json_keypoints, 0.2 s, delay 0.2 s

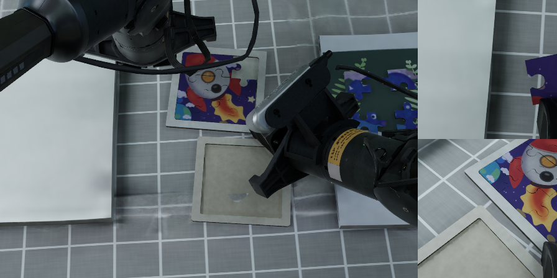R 319 -28 16, 54 55 -64, 71 -70 -1, 0. L 388 96 66, 30 2 -95, 12 -99 2, 8. Camera -25 19 711, 43 2 -90, 1 -100 -2
{"right": {"points": [254.3, -94.5, 92.9, 311.5, -21.3, 16.4, 325.8, -35.3, 16.2]}, "left": {"points": [352.2, 93.5, 180.4, 390.1, 82.1, 66.3, 386.8, 109.4, 65.8]}}

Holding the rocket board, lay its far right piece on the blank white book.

{"right": {"points": [254.2, -94.6, 92.5, 311.6, -21.2, 16.2, 325.8, -35.2, 16.1]}, "left": {"points": [343.7, 144.9, 172.9, 380.1, 135.9, 58.4, 377.8, 158.1, 58.1]}}
